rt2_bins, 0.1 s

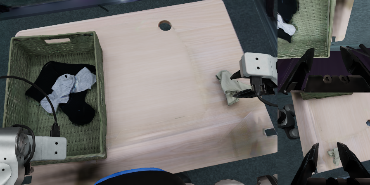R 236 -270 214, 14 54 -83, 97 -25 0, 40. L 183 245 159, 2 21 -98, -99 12 1, 59. Camera 83 -2 734, 33 -7 -94, -20 -98 0

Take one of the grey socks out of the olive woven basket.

0 128 128 128 128 128 128 131 128 128 128 128 128 128 70
